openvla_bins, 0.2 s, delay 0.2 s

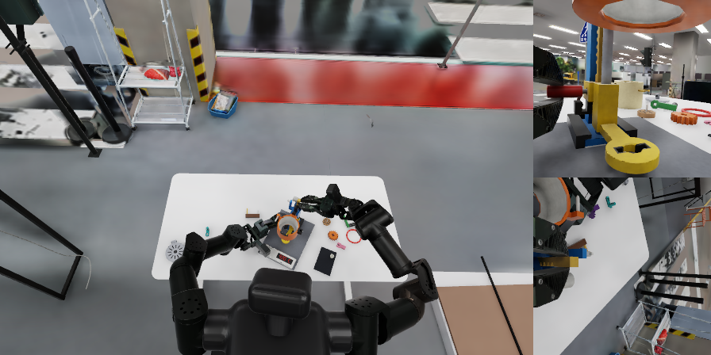R 149 110 1310, -78 -7 63, 47 -73 50, 12. L 88 191 1480, 82 -39 42, -7 65 75, 15. Camera 1399, 2 -56 -83

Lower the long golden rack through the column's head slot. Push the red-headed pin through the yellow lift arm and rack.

128 128 128 128 128 128 0 128 128 128 128 128 128 0
